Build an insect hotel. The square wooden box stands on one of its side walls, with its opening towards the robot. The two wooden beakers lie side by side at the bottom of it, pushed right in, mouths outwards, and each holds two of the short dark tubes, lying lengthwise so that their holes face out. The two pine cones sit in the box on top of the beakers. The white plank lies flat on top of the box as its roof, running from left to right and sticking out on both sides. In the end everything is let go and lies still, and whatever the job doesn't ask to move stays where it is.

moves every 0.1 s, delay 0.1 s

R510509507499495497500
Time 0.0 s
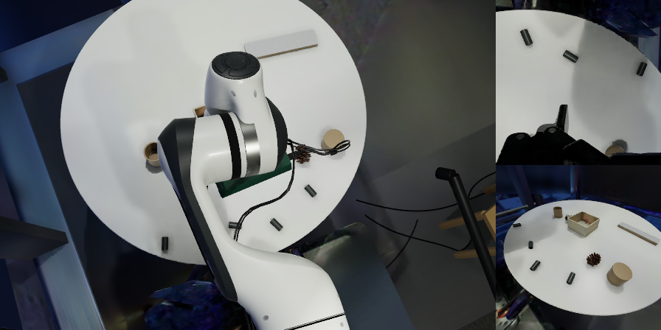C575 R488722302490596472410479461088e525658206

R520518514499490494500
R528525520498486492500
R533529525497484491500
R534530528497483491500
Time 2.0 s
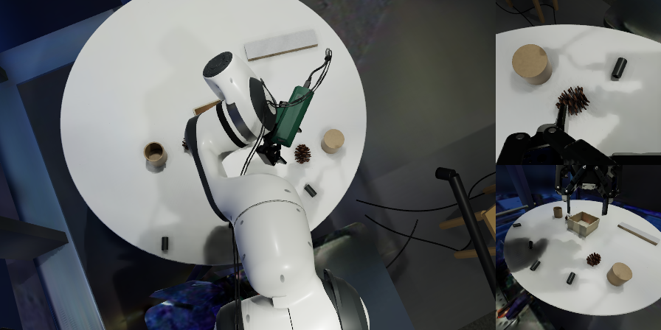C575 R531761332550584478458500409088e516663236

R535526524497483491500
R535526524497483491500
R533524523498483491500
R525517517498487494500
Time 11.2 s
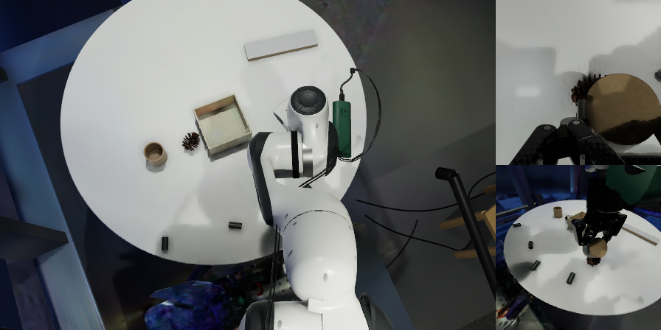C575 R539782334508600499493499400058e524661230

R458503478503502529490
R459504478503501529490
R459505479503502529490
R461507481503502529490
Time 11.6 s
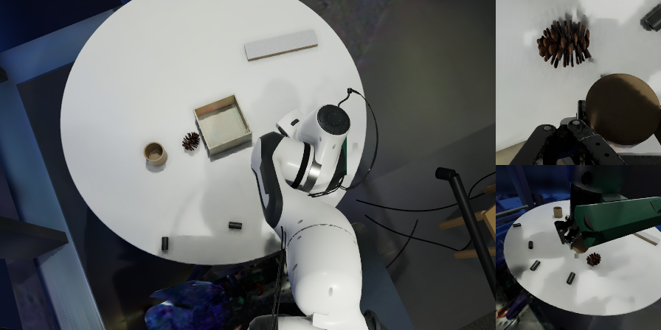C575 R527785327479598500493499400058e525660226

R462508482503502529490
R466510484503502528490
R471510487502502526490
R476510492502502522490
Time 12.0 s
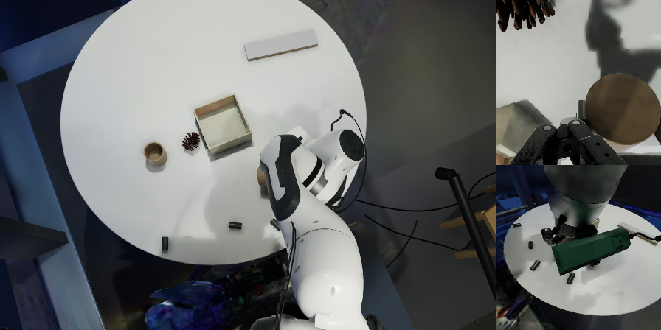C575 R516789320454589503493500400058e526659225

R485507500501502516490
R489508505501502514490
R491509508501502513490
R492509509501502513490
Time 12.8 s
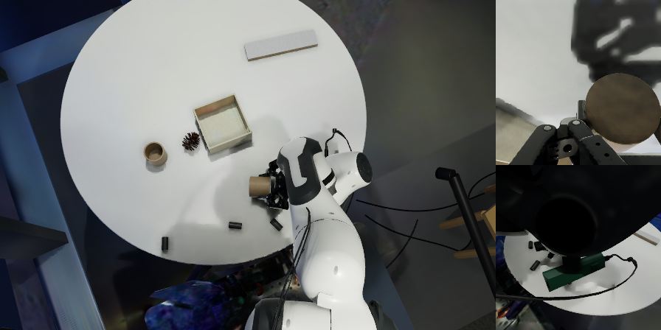C575 R509796314436577504493499400058e527661231

R498505516501502510490
R499504516501502509490
R500503517501502507490
R500502517501503506490
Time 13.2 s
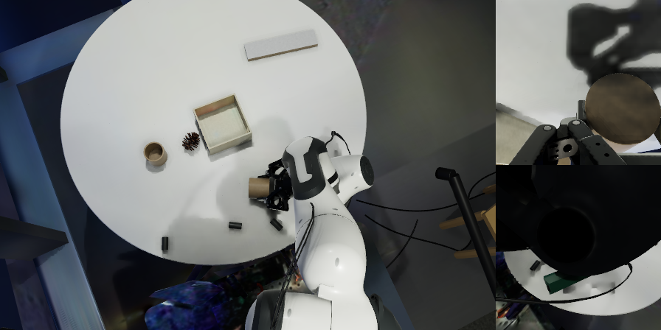C575 R509797314433574504494500400058e527662233

R500502517501503504490
R500502517501503504490
R500502517501502504490
R501502515500502503490
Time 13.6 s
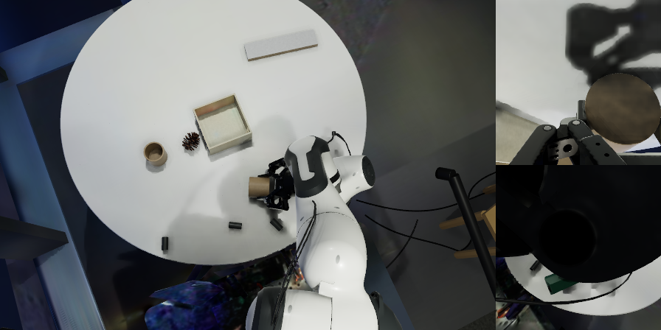C575 R508797315431573505493500400058e527662234

R501502510
R501501506
R501501502
hold
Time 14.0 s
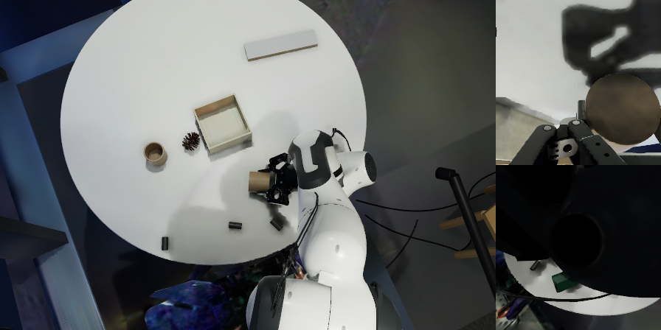C575 R509797318429571506492500400059e527663237

R501501498
R500501498
R500501498
R501501498
R500501498
R500501498
R500501498
R500501498
R500501498500500500530
R500501498500500500530
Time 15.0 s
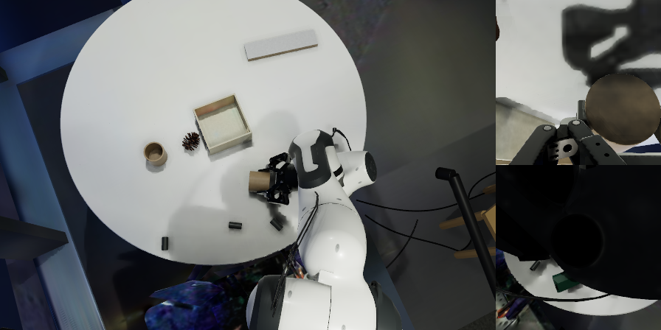C575 R509797318429570506492500400059e527663238

R500501498500500500530
R499500498500500500523
R498497500501499501511
R497495502
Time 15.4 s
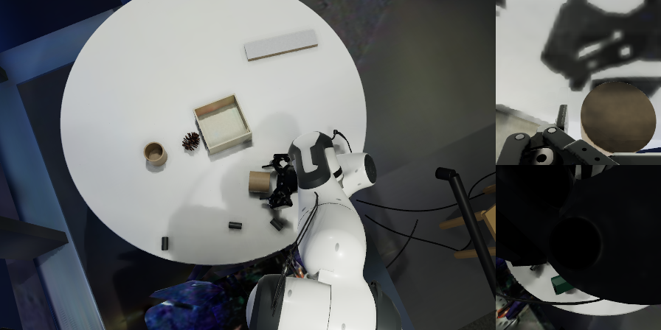C575 R509799317430571506491499400088e527663238

R497495502
R497495502
R497495502
R498495502
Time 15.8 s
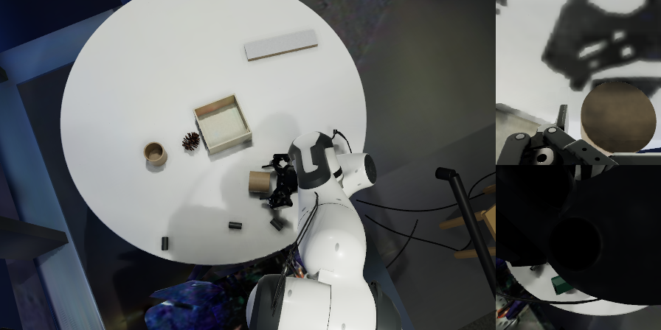C575 R509799318430571506491500400088e527663238

R498495501
R498496501
R499497500
R499498500
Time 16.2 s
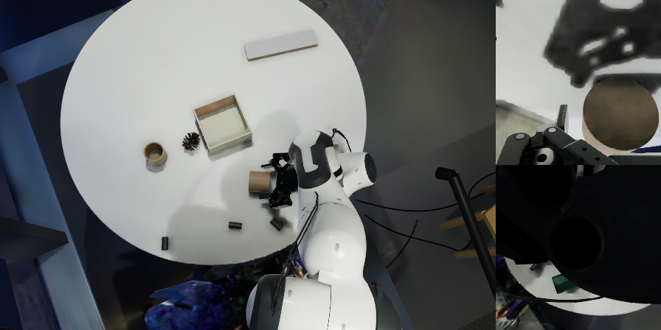C575 R509798318430571506492500400088e527663238

R499499500499500492500
R498499500498500484500
R498500499498501476500
R497500495497500471500
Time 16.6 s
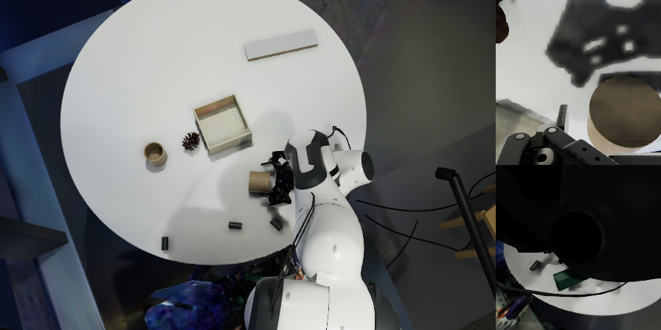C575 R509798319432573506492501400088e527663237

R497499492497500470500
R499499491497500470500
R501500492498501470500
R503501494498501471500
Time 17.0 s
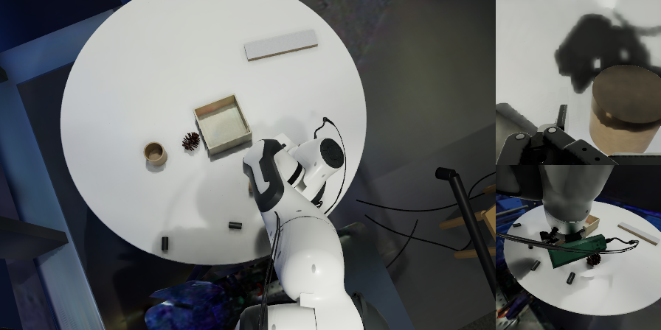C575 R507798320458591503492500400088e523661230

R502501495499501471500
R502501497499501472500
R502501498499500472500
R501500499499500472500
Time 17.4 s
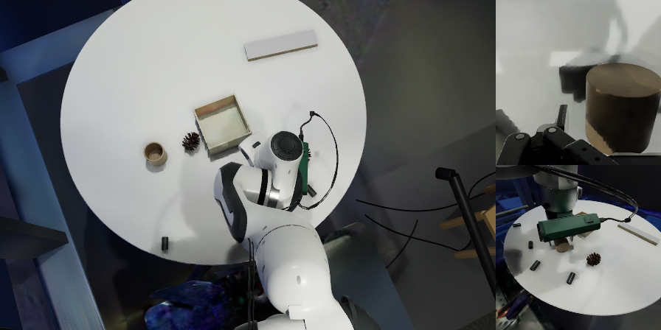C575 R506798319486599500492499400088e520660227

R500500501500500472500
R499499502499500472500
R499499504498500472500
R500501506498500471500
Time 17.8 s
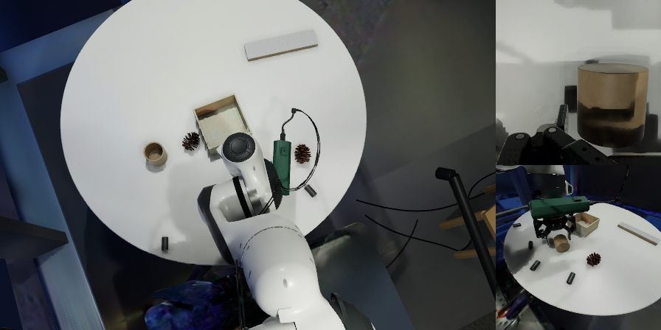C575 R506797317514599499492500400088e518660227

R500504509498500471500
R500506511498500470500
R499507512498500470500
R499507513498500469500
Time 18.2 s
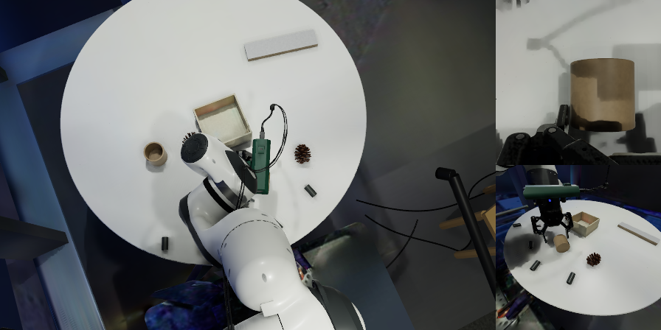C575 R505796315540592496491499400088e514662231

R499507514499499469500
R499507515499499469500
R499507515500499477500
R500507515501499485500
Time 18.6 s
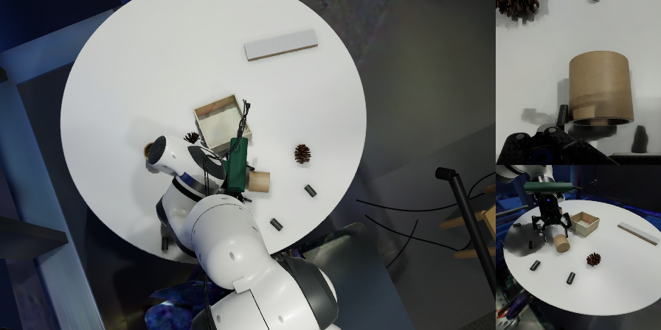C575 R505796315563577492491498400088e506666239

R502506515502499492500
R505503513503498495500
R506500511503498496500
R506500510503498496500
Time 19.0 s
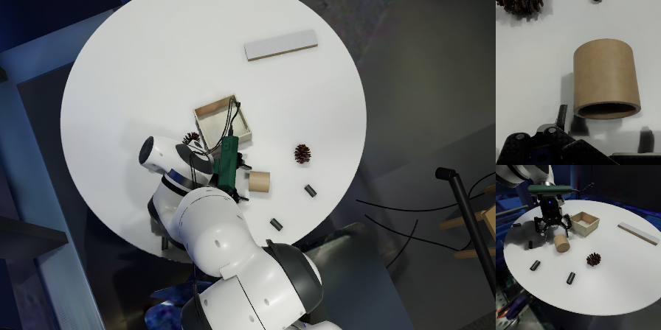C575 R503797316568573491491497400088e502669244

R505501508502499497500
R503503505
R501504504
R501503502
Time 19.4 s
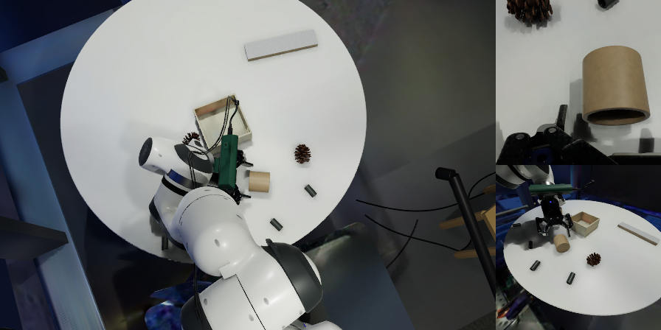C575 R505797318570571495492500400088e502669244

R500502501
hold
hold
hold
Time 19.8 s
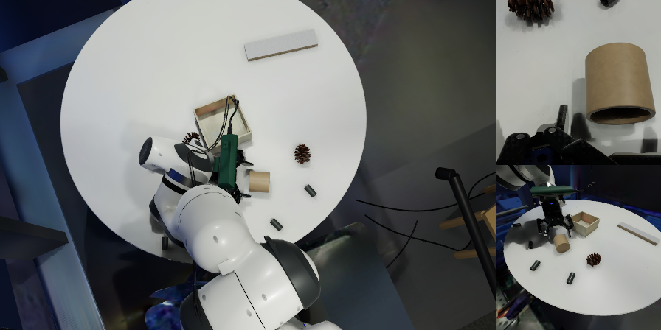C575 R505798319570571494492500400088e501670245

hold
R500499499500500500460
R500499499500500500460
R500499499500500500460
R500499499500500500460
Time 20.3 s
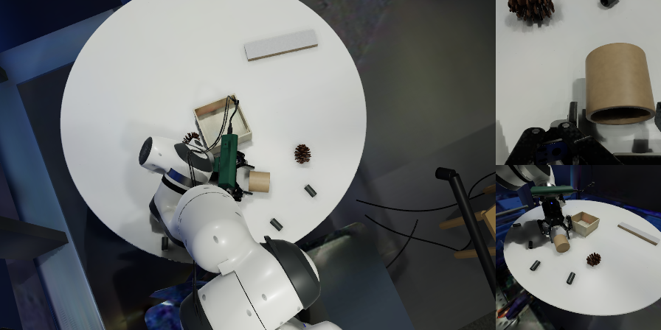C575 R505798319571571494492500400065e501670245

R500499499500500500460
R500499499500500500460
R500499499500500500460
hold
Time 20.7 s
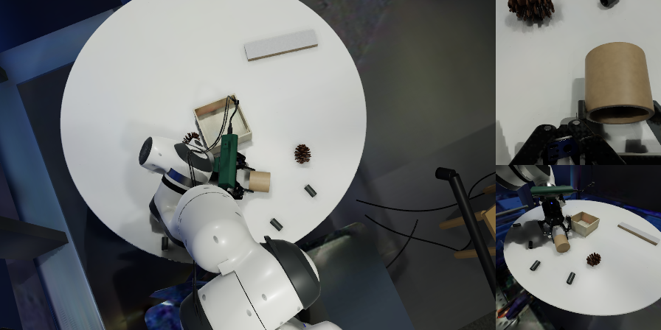C575 R505798319571571494492500400058e502670245

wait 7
R499482501500500508490
R498464502501500517490
R496456505501500524490
R495454506501500530490
R494461507502499532490
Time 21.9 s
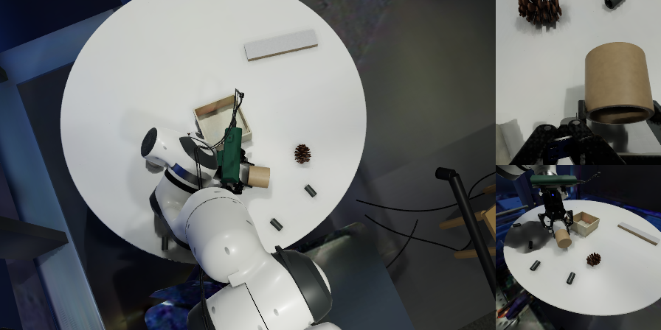C575 R504792321565576495491500400058e505667241

R492470509502499532490
R490479511502499531490
R488484515502499530490
R486487519502499530490
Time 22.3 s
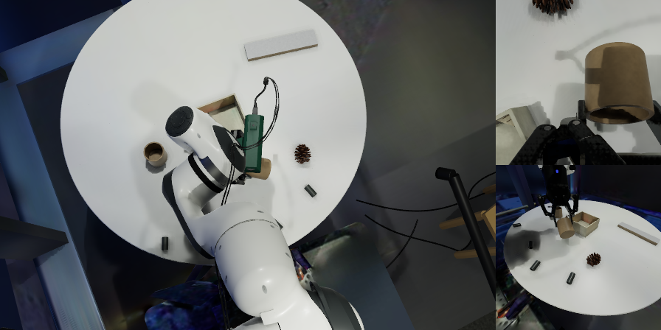C575 R502779326536593497491500400058e515661229

R485487522502498530490
R485487525503498530490
R485486527503499529490
R485484530504499529490
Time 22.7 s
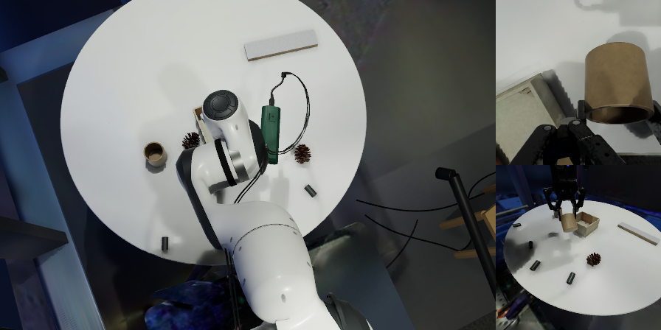C575 R498776331507600498491499400058e518660227

R485484533504499529490
R485485535504499529490
R486488537504500528490
R487492539503500528490
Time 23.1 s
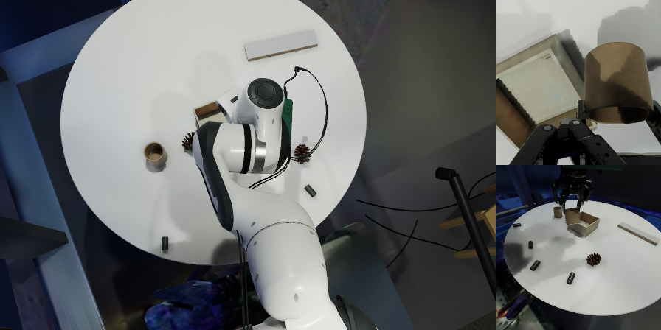C575 R493770338478598501492499400058e520660227

R487496540503500528490
R488500539502499527490
R490502538502499524490
R491504534502500520490
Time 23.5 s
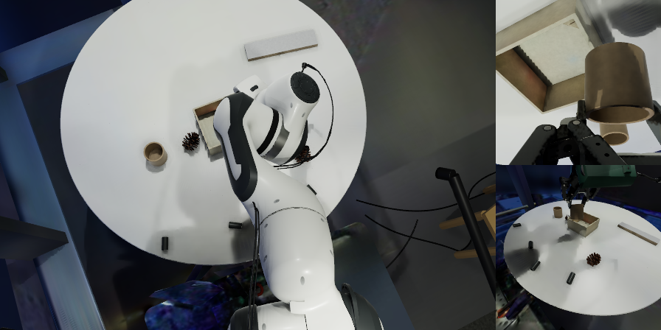C575 R489768345453588503492499400058e520662233

R493505530502500517490
R493506526502500514490
R494505523502500512490
R495505522502500512490
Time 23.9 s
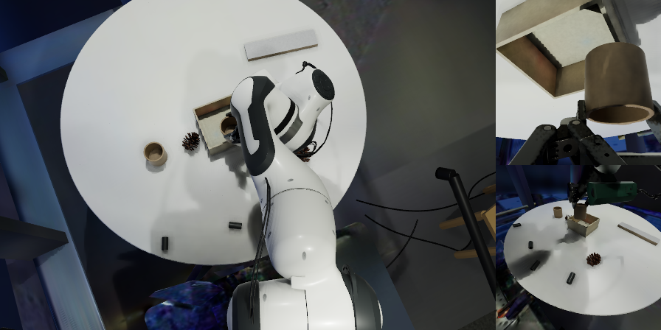C575 R487769350440580504492499400058e521664240

R496504521502500512490
R497505521503501511490
R499505519503501509490
R499504516502501507490
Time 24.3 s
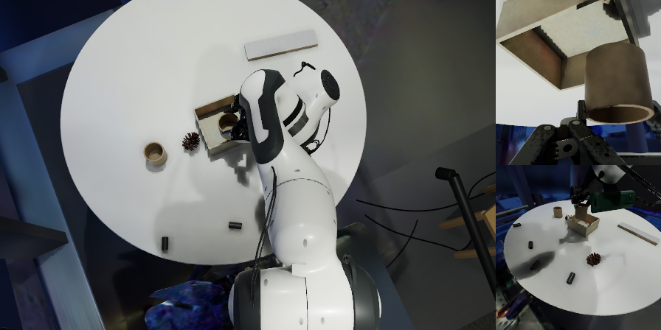C575 R486770353433574504492499400058e521666244

R499502514502501505490
R499501513502501504490
R499500513502501503490
R499501512502501503490
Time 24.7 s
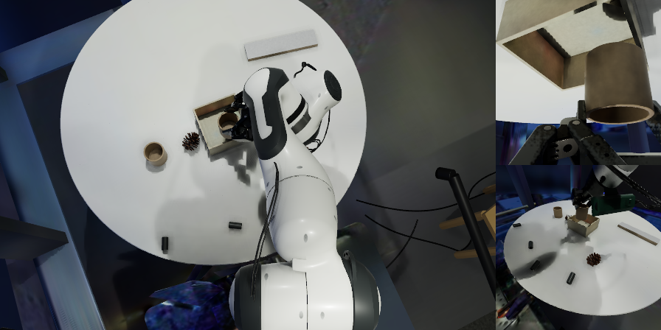C575 R486770354431573504492499400058e521667245

R500502510502500503490
R501503507
R501503504
R500501502
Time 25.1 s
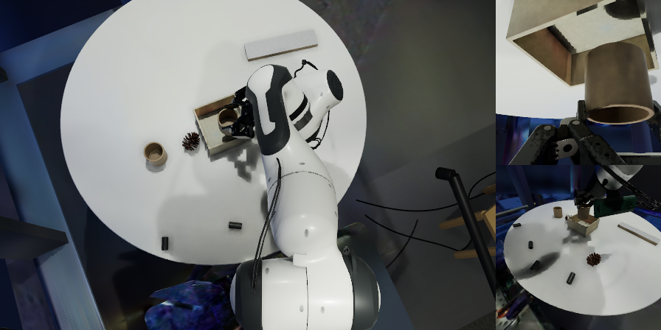C575 R486771356429571506492500400058e522668247

hold
R499497499
R499498498
R500498498
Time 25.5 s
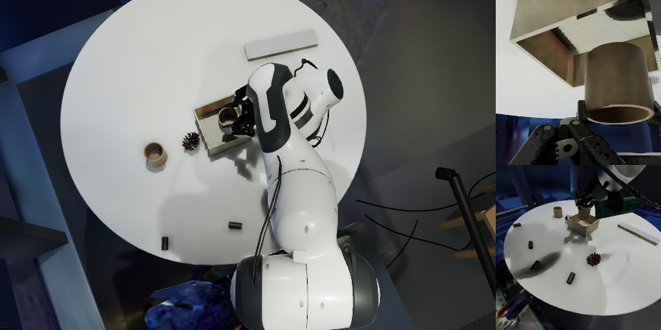C575 R486771357429570506492500400058e522668248

R501499497
R501499497
R501499497
R501499497
R501499497
R503502501500501499490
R506506504501501498490
R507511505
R507515506
R506520505
R505524505
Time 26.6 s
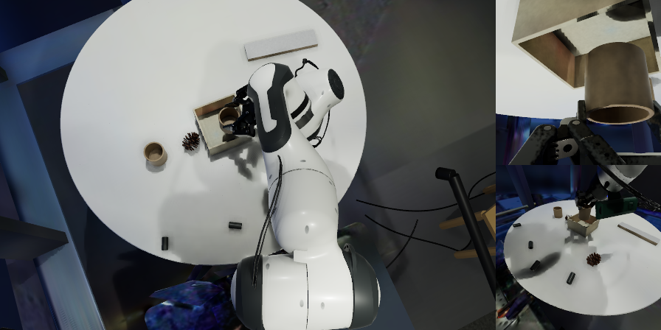C575 R486772357429571506492501400058e522668248

R505527504
R505527504
R506525503
R507522503
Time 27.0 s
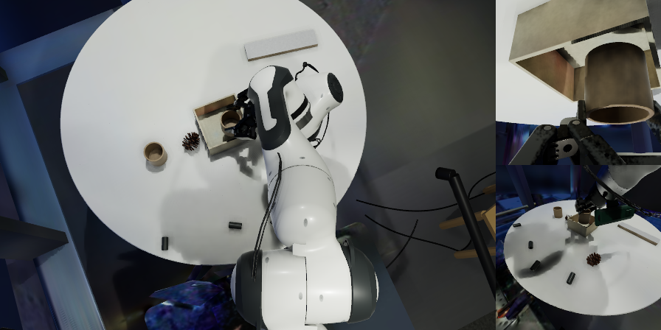C575 R487777357430571506492500400058e522670250

R507519503
R507517502
R507516502
R507516502
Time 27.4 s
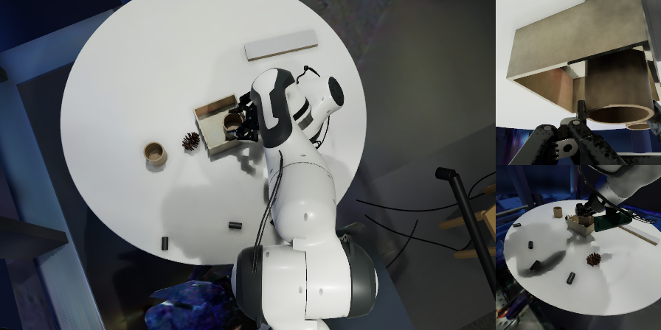C575 R489781357430571506492500400058e522671252

R507515502
R505513502
R504511503
R503509503
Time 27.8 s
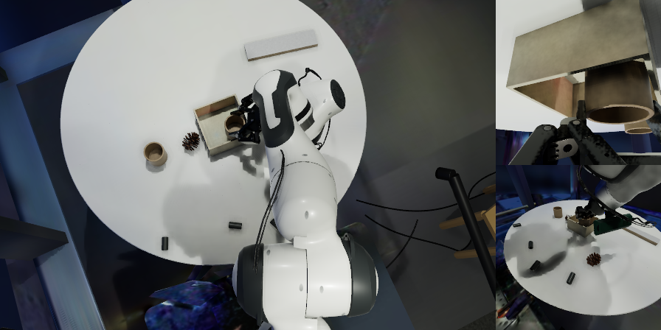C575 R490782356430571506492500400058e522671253

R503509504
R503508504
R503508504
R502508503
R501506502
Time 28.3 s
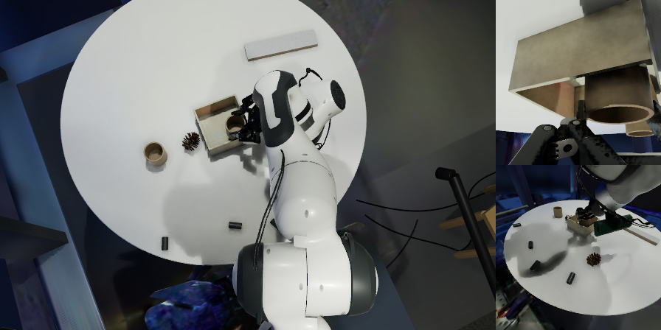C575 R490783357430571507492501400058e522671253

R500503501
hold
R499498501
R499498501
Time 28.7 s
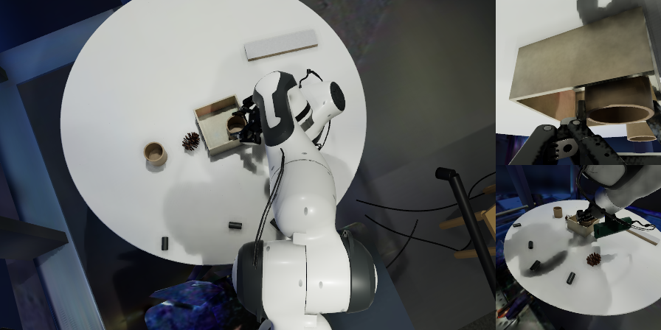C575 R490785357430571507492501400058e522672254

R499498501
R499498501
R499498501
R499498501
R499498500
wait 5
R500499500500500499515
R500499500500500499515
R501499500500500499515
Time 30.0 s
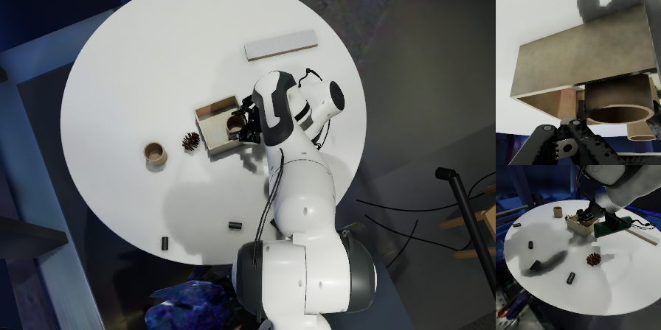C575 R490785357430572507492502400060e522672254

R501499499500500500511
hold
R501500498
R501501498
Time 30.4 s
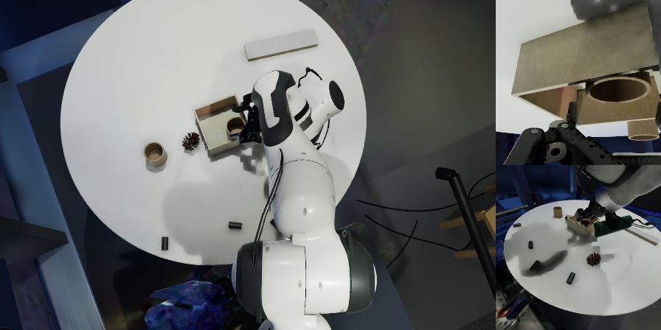C575 R490785357431572507492502400073e522671253

R501501498
R501501498
R501501498
R500501498
R500501498
R500501498
R489485496499499496500
R479469494499498492500
R466470491499496486500
R457476489500496482500
R454486488501496480500
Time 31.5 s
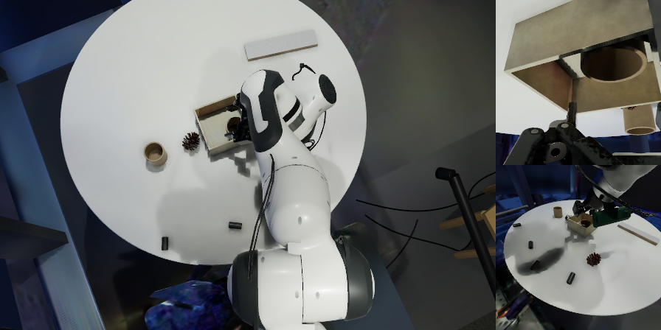C575 R485779356435576505494501400073e520669250

R454497487501496480500
R456502487500495479500
R459503489500496480500
R460501491500496480500
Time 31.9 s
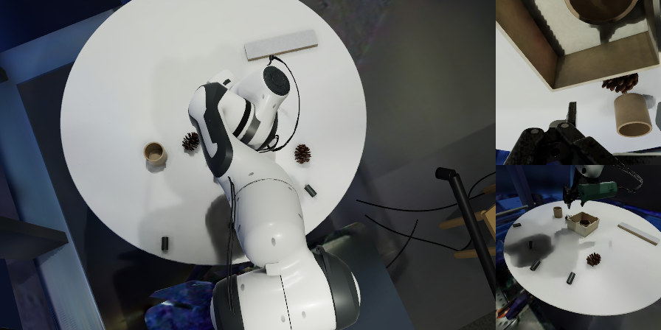C575 R469776352451587502500502400073e514667244

R458499494501496481500
R458497496501496481500
R457496498502496481500
R456497500502496481500
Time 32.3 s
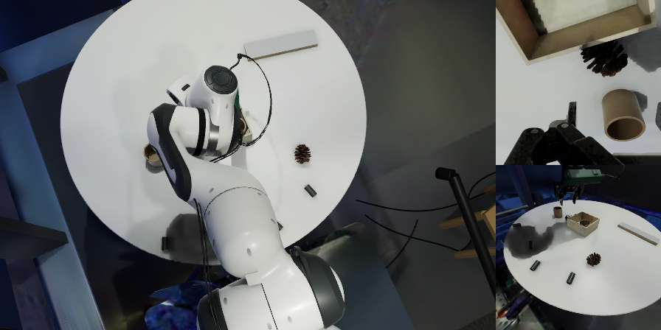C575 R457776347468595500505502400073e508667242

R458500501501496482500
R468503504500497486500
R474505507500498488500
R479506509500498488500
